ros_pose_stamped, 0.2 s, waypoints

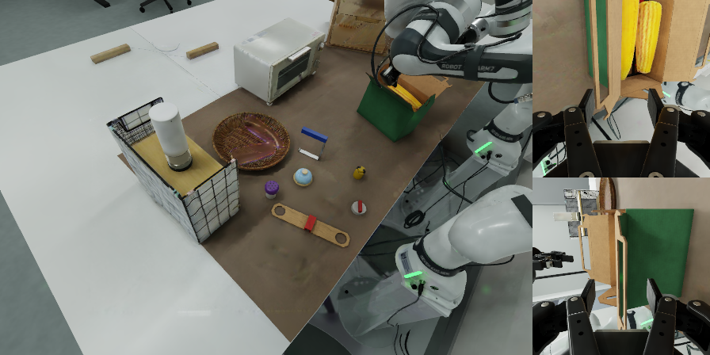R 381 -212 211, 21 92 -34, -9 -33 -94, 56. L 398 128 274, -15 -54 -83, -18 -81 56, 56. Camera 241 956 716, 35 -45 -82, -73 -68 6
right_pose: {position: {x: 0.3806, y: -0.2115, z: 0.2107}, orientation: {x: -0.812, y: 0.099, z: -0.062, w: 0.571}}
right_gripper: {position: 0.0564}
left_pose: {position: {x: 0.3985, y: 0.1283, z: 0.2740}, orientation: {x: 0.951, y: -0.106, z: -0.045, w: 0.288}}
left_gripper: {position: 0.0556}

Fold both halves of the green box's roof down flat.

right_pose: {position: {x: 0.3869, y: -0.2027, z: 0.2020}, orientation: {x: -0.814, y: 0.097, z: -0.069, w: 0.569}}
right_gripper: {position: 0.0559}
left_pose: {position: {x: 0.4000, y: 0.1166, z: 0.2650}, orientation: {x: 0.948, y: -0.113, z: -0.037, w: 0.296}}
left_gripper: {position: 0.0560}
